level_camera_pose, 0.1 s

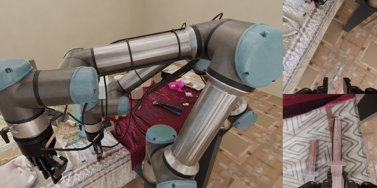R -206 667 565, 0 100 0, 42 0 -91, 19. L -246 432 295, 0 100 0, 91 0 -41, 30. Camera 688, 0 50 86, 100 0 0
R449667391500600500542500409019 L439608324500600500591500459030

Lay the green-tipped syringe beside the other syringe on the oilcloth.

R449668391500600500542500409000
